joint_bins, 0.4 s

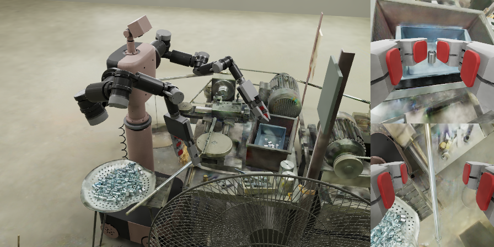R joints 23 74 132 79 -60 46 -17, 394 -213 189, 21 9 -97, 87 -47 14, 106. L joints 10 83 128 54 141 77 -25, 718 239 206, 66 -23 -71, -15 -97 17, 14. Camera 851 -1469 1318, -29 77 -56, 94 35 0

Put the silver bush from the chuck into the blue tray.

128 128 128 128 128 128 128 255 126 137 140 100 120 105 138 33
